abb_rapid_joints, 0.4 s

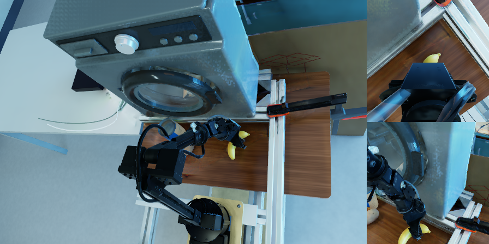R joints -1 11 51 -22 21 57, 235 -30 51, 16 -13 -98, -61 -79 0, 23. Camera 6 -249 811, 31 44 -84, 16 -90 -41
MoveAbsJ [-0.6,11.1,51.5,-22.4,21.1,57.2], vmax, fine, tool0;
g_MoveTo 22.8;

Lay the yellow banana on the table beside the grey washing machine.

MoveAbsJ [-2.0,16.6,50.2,-28.7,16.6,61.3], vmax, fine, tool0;
g_MoveTo 0.0;
